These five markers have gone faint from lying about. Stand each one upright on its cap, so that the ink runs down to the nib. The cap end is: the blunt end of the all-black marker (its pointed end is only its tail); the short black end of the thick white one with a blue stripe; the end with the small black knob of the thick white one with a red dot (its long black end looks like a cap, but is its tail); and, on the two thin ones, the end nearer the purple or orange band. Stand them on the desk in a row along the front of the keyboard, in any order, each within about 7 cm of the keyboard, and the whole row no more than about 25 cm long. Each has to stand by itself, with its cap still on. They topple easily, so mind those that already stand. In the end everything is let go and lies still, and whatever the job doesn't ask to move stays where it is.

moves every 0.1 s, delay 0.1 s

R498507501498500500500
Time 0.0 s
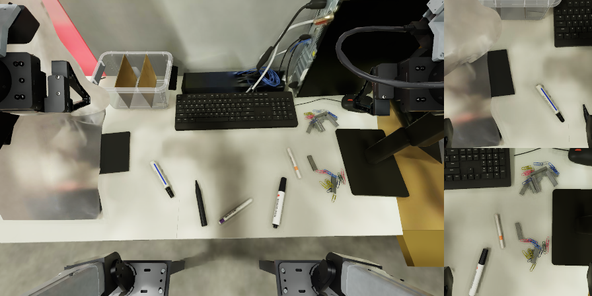C562 R565569310499589546600500501098 L428567309500588548600499502098

R496513502496499500500
R492530505491498500491
R489542508487497499491
R485559511480496498485
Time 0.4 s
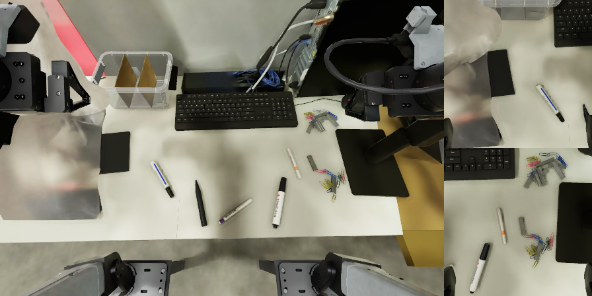C562 R563576310497592539600501505092 L428567309500588548600499502098

R483569512475496498488
R483575512471496496482
R484577511469496495487
R486573511470495494482
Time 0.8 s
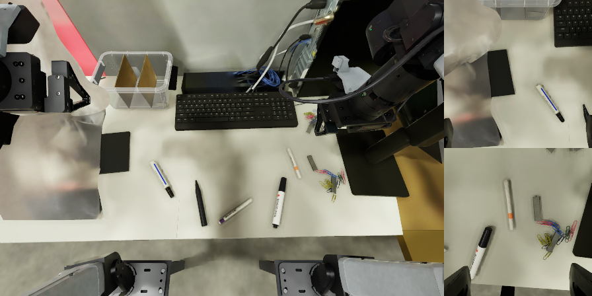C562 R555603314497600503599502513067 L428567309500588548600499502098

R487570509471495494487
R491556508477496494488
R493542511484497494493
R496525512492498495494
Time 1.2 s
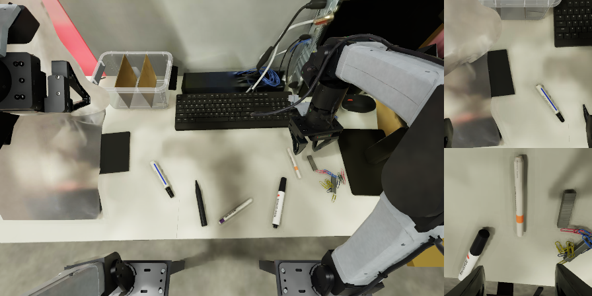C562 R552625314502596471598503519050 L428567309500588548600499502098

R498517512496499496500
R500507510
R500501509
R500497509503500499500
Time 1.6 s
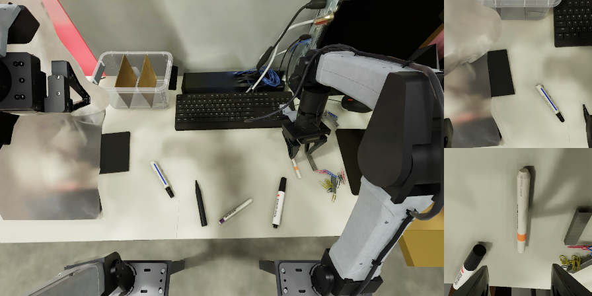C562 R551632314506593463598502520046 L428567309500588548600499502098

R500496509503500499500
R499496509503500499500
R499496509503500499500
R500497507
R500499503
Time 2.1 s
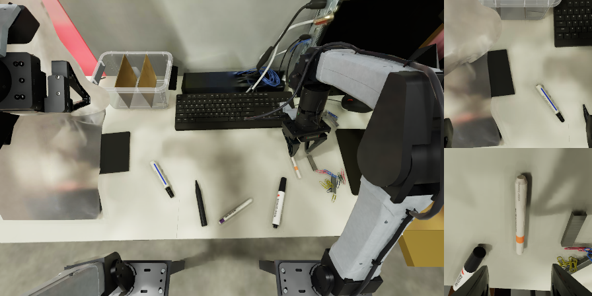C562 R551631317506594466598501520046 L428567309500588548600499502098

hold
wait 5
R500508499
R501516498500501500500
R501527496
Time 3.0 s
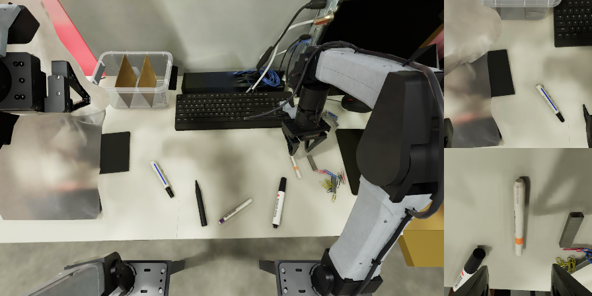C562 R551632318506594467598500520046 L428567309500588548600499502098

R502536490497502500500
R502535488496502500500
R502530489496501500500
R501519490
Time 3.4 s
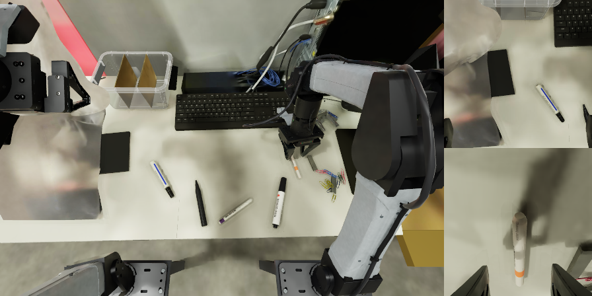C562 R551641318506594467598500519046 L428567309500588548600499502098

R501512491
R501508492498501500495
R501508492498501500495
R501508492498501500490
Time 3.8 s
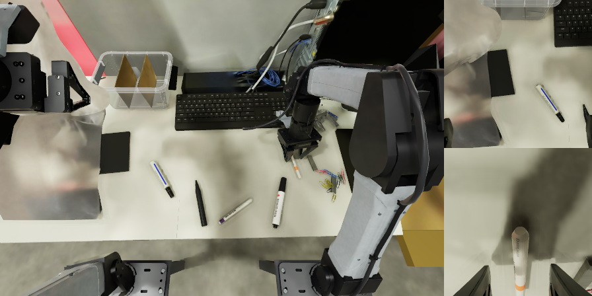C562 R551643317506594467598500519042 L428567309500588548600499502098

R502508491498501500490
R501507491498500500490
R501506492498500500490
R501506492498500500490
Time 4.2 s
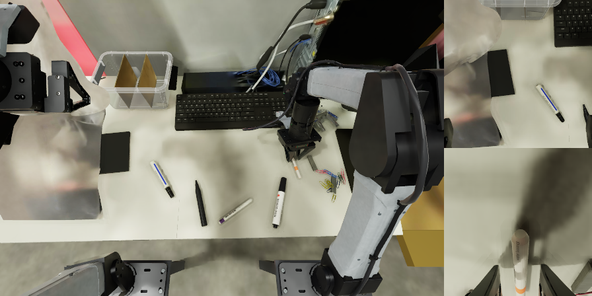C562 R551644317506594467598500519025 L428567309500588548600499502098

R502506493498500500490
R501504494498500500490
R501502497499500501491
R501502498499500501493
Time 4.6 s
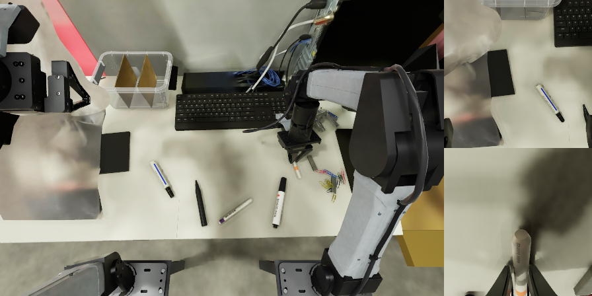C562 R551645316508594466598499519010 L428567309500588548600499502098

R500501497
R499501497
R498502497
R498502498
R498501497
R498495497500500501495
R498489498500500501495
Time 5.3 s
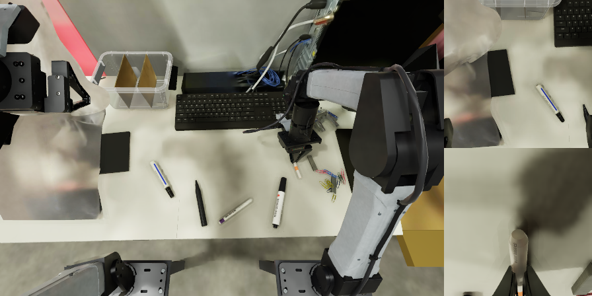C562 R552645316508594466598499519008 L428567309500588548600499502098

R497473500507500503495
R496458501513500504505
R488448508529500506500
R481446516542500509500
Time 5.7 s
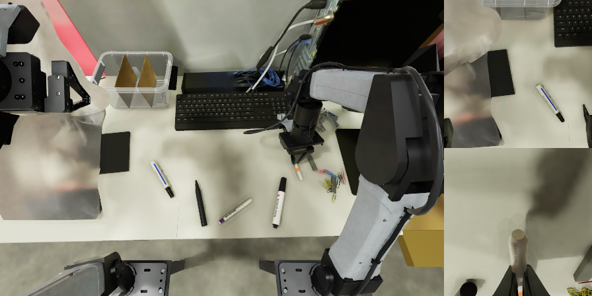C562 R551641314506595471598499519008 L428567309500588548600499502098

R476454515547500510500
R471463511546499511500
R470473507545500511500
R470478505544500512500
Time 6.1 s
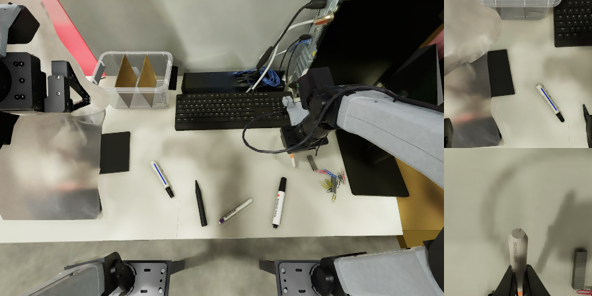C562 R543629322496594533598497521008 L428567309500588548600499502098

R472481505544501512500
R474484506543501512500
R476489512540502511500
R479495518538503509500
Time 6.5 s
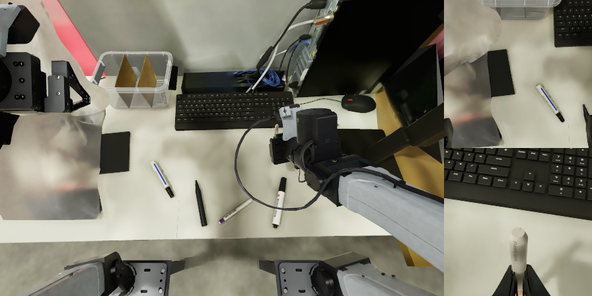C562 R532623327481559579597500523008 L428567309500588548600499502098

R487509525525504506500
R495528525511504502500
R500527519504504500500
R500518513502503500500
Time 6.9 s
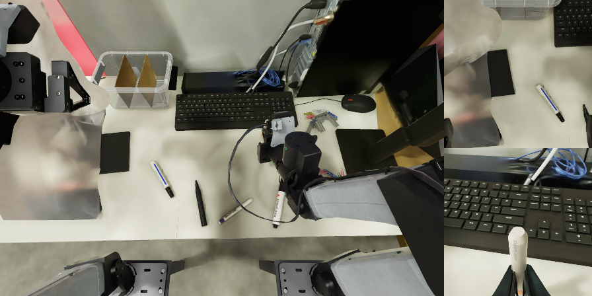C562 R527631334480538590597499522008 L428567309500588548600499502098

R501506510503503501500
R500505508502502501500
R500504506
R501504505
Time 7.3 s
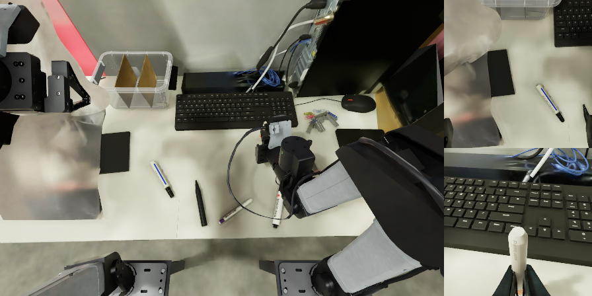C562 R527631335480534592598500522008 L428567309500588548600499502098

R501504504
R501504504
R500504504
R501504504
R501504504
R501504504
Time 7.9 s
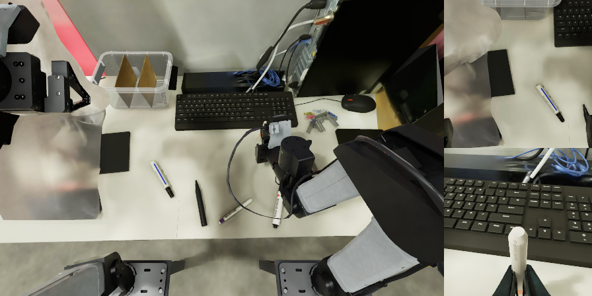C562 R527631336480533592598500522008 L428567309500588548600499502098

R501503503
R501503503
R501504503
R501503503498502500518
R501503502498501500518
R501499503500501500510
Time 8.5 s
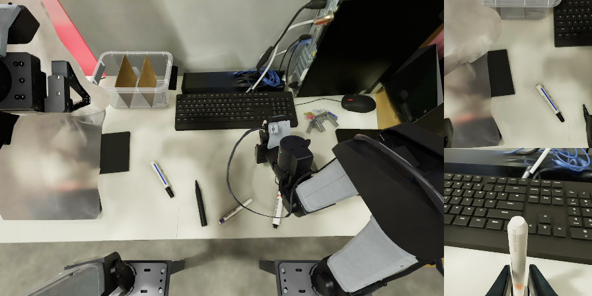C562 R528635335481539590598499521024 L428567309500588548600499502098

R499489505504501501500
R498489505504501501500
R499490505504501501500
R499489498503500501500
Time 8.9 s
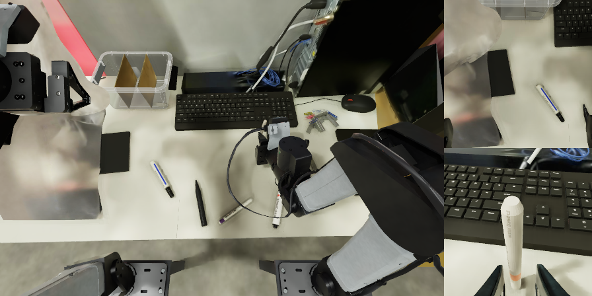C562 R528635335482538591598499520024 L428567309500588548600499502098

R500490490
R504487472496501500500
R509488454489502498500
R511485448475505497505
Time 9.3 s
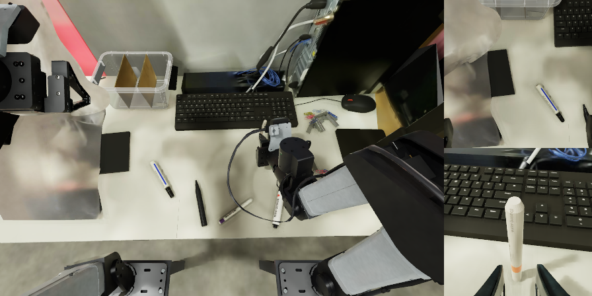C562 R529633328483546587598499519024 L428567309500588548600499502098

R511484451466508496505
R508475463463512498507
R503469476464515500505
R502478474461517502507
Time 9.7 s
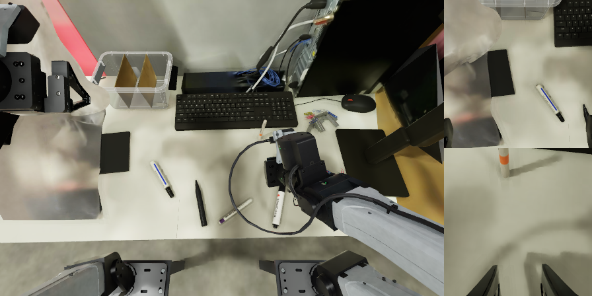C562 R534633309496583556599496513032 L428567309500588548600499502098

R501487469458519504505
R500496463456522508506
R500499461456525510500
R498508466462525512505
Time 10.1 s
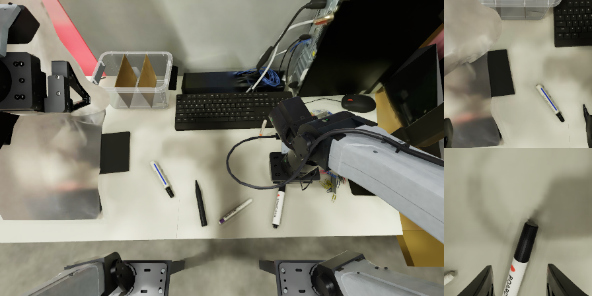C562 R538628296506600506600494495040 L428567309500588548600499502098

R495516471467523513500
R493518480476516512500
R492516488483511510500
R492508494491506507500
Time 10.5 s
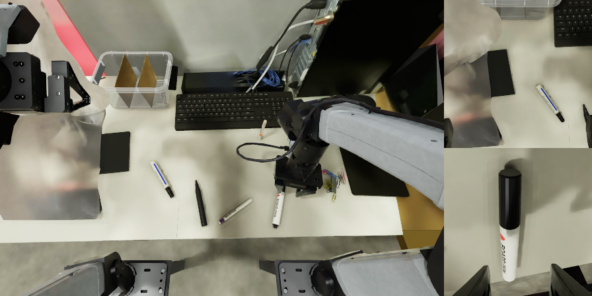C562 R539634287496595470597496474044 L428567309500588548600499502098

R494503497495504505500
R495500499498502504500
R497499499498502503500
R497499499498502503500
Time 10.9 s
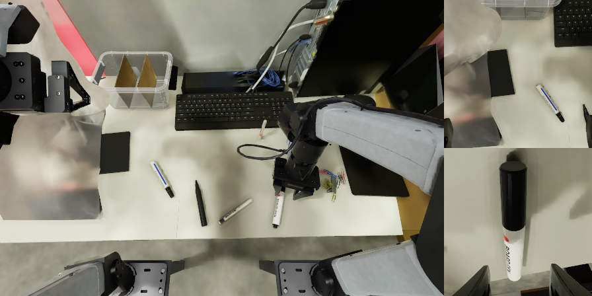C562 R538635287494594468596497473044 L428567309500588548600499502098

R497499499498502503500
R498500499498501502500
hold
hold
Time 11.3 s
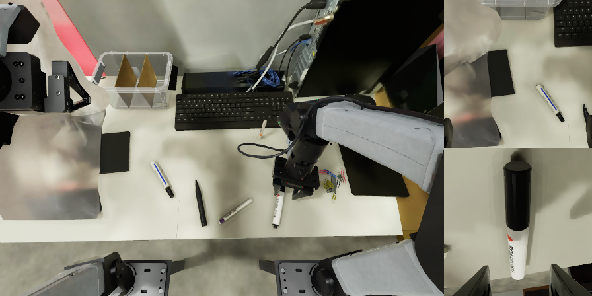C562 R537635287491594467596499471044 L428567309500588548600499502098

hold
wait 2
R500506499500500500500
R499512499
R499520498500501500500
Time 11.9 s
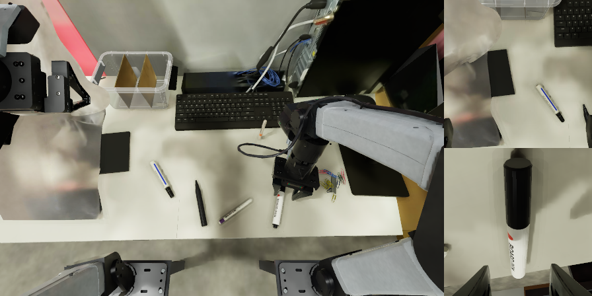C562 R537635287491594466596499471044 L428567309500588548600499502098

R500526494
R501526489497501499500
R501522488497501499500
R501515489497501499500
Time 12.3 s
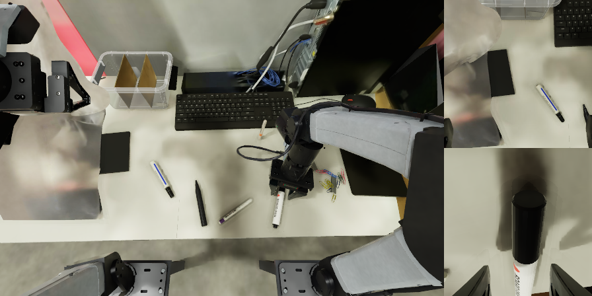C562 R536642289490594468596500470044 L428567309500588548600499502098

R501511489
R501508490497501499495
R501507490498500499495
R501506491498500499490
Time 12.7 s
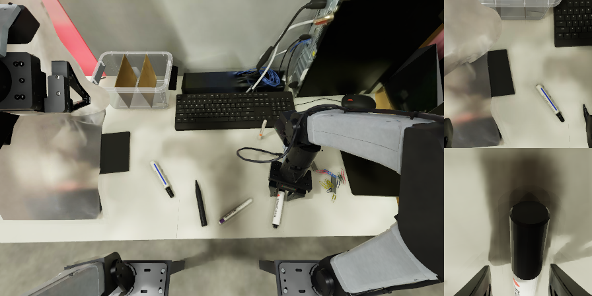C562 R536643288490594468595500470040 L428567309500588548600499502098

R501506491498500499490
R501506491498500499490
R501505492498500500490
R500503495499500500490
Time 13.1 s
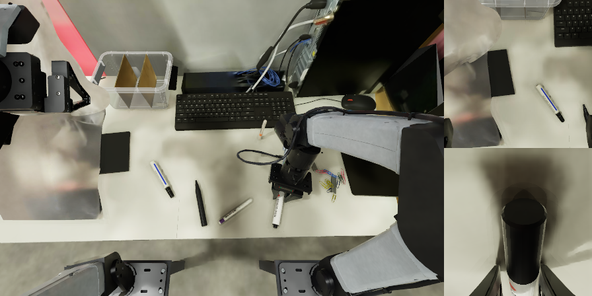C562 R537644287490594467595499470027 L428567309500588548600499502098

R500502497500500500490
R500502498500500500490
R500501498500500500494
R500501498500500500495
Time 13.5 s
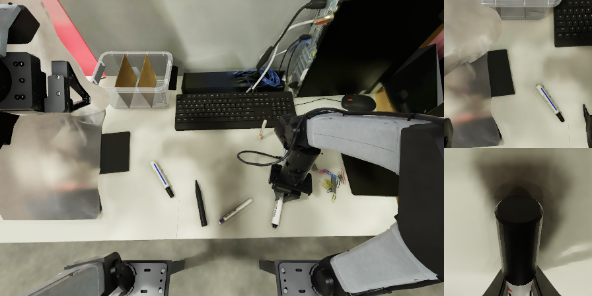C562 R537645286490594466595499469017 L428567309500588548600499502098

R500502498500500500495
R500501498500500500505
R500495498
R500489498
R499475502506498498500
R498460506512496497500
R493452523526492495500
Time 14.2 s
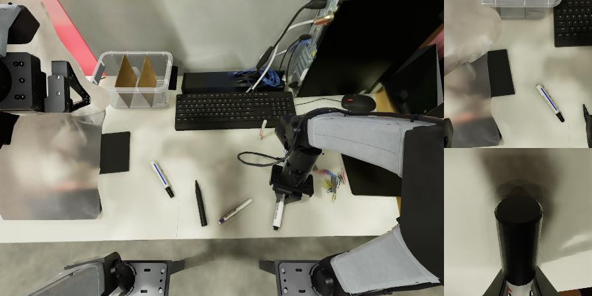C562 R537642284491593465595498470017 L428567309500588548600499502098

R489452536536489492500
R486457546543487490500
R485461551546487490500
R487466550546488491500
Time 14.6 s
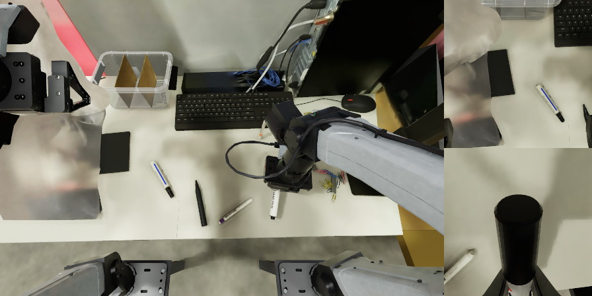C562 R529629296497600507599504486017 L428567309500588548600499502098

R491471545545489491500
R493476540543490491500
R494477539543489491500
R494479540543489492500
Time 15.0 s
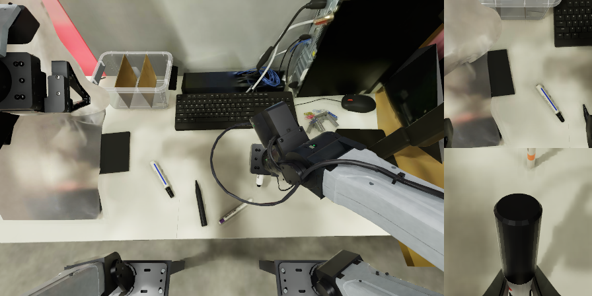C562 R522623310493586550600508499016 L428567309500588548600499502098

R494481539543488492500
R493488540538489493500
R492496541533489492500
R495516536520492490500
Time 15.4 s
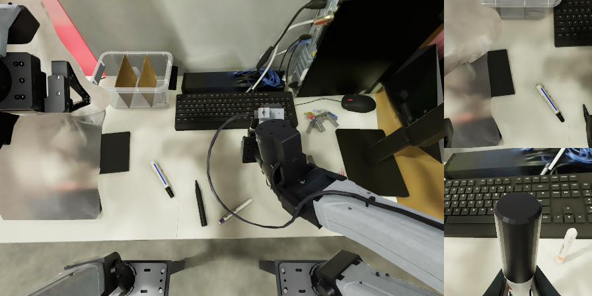C562 R515615327482547586598510515016 L428567309500588548600499502098

R499528531511494490500
R499527519504496492500
R499522509501497494500
R500510505502498496500
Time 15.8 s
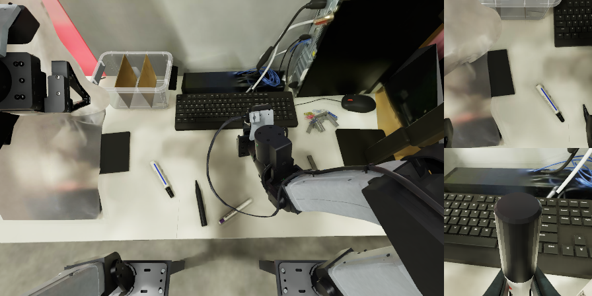C562 R514625336480536591598502521016 L428567309500588548600499502098

R501505504502499497500
R503503502501500497500
R503501502
R503501502
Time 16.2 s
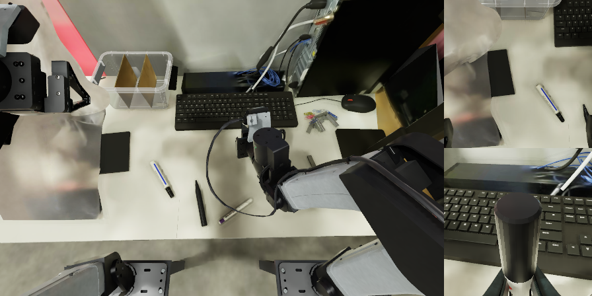C562 R513626337479535591598501522016 L428567309500588548600499502098

R503501502
R503501502
R503501502
R503501502
R503501502
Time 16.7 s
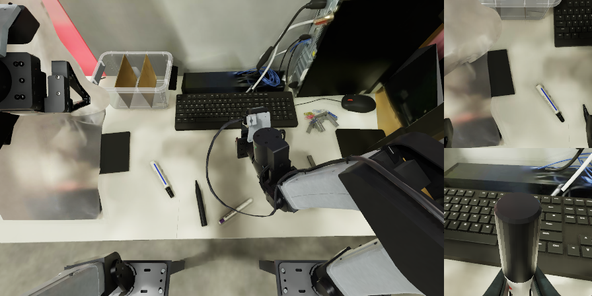C562 R513626337478535591597500523016 L428567309500588548600499502098

R502501501
hold
hold
hold
